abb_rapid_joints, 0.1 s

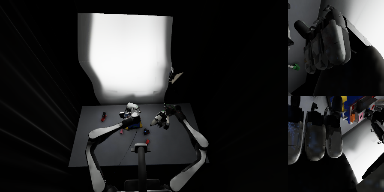R joints -8 -67 92 24 -66 -13, 422 -112 219, -34 92 -17, -40 2 92, 90, tips 24 135 75, 29 18 84, 25 75 10, 40 75 -2, 55 74 -17. L joints 5 -96 80 63 70 4, 529 65 176, -2 -26 -96, 99 14 -6, 47, tips 33 -110 72, 34 -37 74, 16 -73 11, 30 -72 -4, 44 -72 -18. Camera -43 -9 1192, 62 -3 -79, -2 -100 3
T_ROB_R: MoveAbsJ [-7.9,-66.7,92.2,23.5,-65.8,-12.7], vmax, fine, tool0;
T_ROB_R: g_MoveTo 89.6;
T_ROB_R: Set_thumb [24.2,135.2,74.9];
T_ROB_R: Set_index [29.5,17.7,84.3];
T_ROB_R: Set_middle [24.9,74.9,9.9];
T_ROB_R: Set_ring [40.0,74.7,-1.7];
T_ROB_R: Set_little [55.1,74.2,-17.3];
T_ROB_L: MoveAbsJ [5.4,-96.0,79.9,63.4,70.1,3.9], vmax, fine, tool0;
T_ROB_L: g_MoveTo 46.7;
T_ROB_L: Set_thumb [33.0,-110.2,71.8];
T_ROB_L: Set_index [34.3,-37.5,74.2];
T_ROB_L: Set_middle [16.2,-72.8,10.9];
T_ROB_L: Set_ring [30.4,-72.4,-3.7];
T_ROB_L: Set_little [43.8,-71.8,-17.8];

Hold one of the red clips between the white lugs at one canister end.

T_ROB_R: MoveAbsJ [-6.9,-61.4,85.2,18.6,-58.3,-15.6], vmax, fine, tool0;
T_ROB_R: g_MoveTo 95.0;
T_ROB_R: Set_thumb [24.2,135.1,74.9];
T_ROB_R: Set_index [29.6,18.3,84.3];
T_ROB_L: MoveAbsJ [5.3,-96.0,79.9,63.2,70.0,4.2], vmax, fine, tool0;
T_ROB_L: g_MoveTo 51.9;
T_ROB_L: Set_thumb [33.1,-109.5,71.7];
T_ROB_L: Set_index [34.3,-37.9,74.1];
T_ROB_L: Set_ring [30.4,-72.4,-3.6];
